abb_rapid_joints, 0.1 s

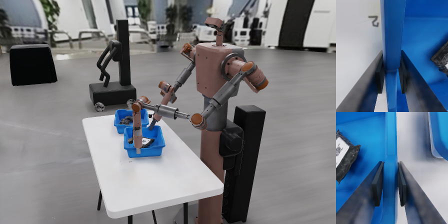R joints 125 -82 -137 -107 10 101 67, 410 -129 67, 53 5 -85, -23 -95 -21, 15. L joints -136 -90 141 -64 -45 90 -32, 567 148 61, -6 -21 -98, -23 -95 22, 15. Camera 943 1677 868, -32 -88 -34, -94 34 0
T_ROB_R: MoveAbsJ [125.2,-82.0,-136.8,-106.6,9.9,100.5,67.0], vmax, fine, tool0;
T_ROB_R: g_MoveTo 15.5;
T_ROB_L: MoveAbsJ [-136.0,-90.0,141.1,-64.0,-45.0,89.8,-31.7], vmax, fine, tool0;
T_ROB_L: g_MoveTo 14.8;

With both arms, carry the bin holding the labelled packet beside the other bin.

T_ROB_R: MoveAbsJ [125.0,-81.8,-136.9,-106.6,10.0,100.2,66.7], vmax, fine, tool0;
T_ROB_R: g_MoveTo 0.0;
T_ROB_L: MoveAbsJ [-136.7,-89.4,143.0,-63.4,-46.6,88.4,-32.4], vmax, fine, tool0;
T_ROB_L: g_MoveTo 0.0;
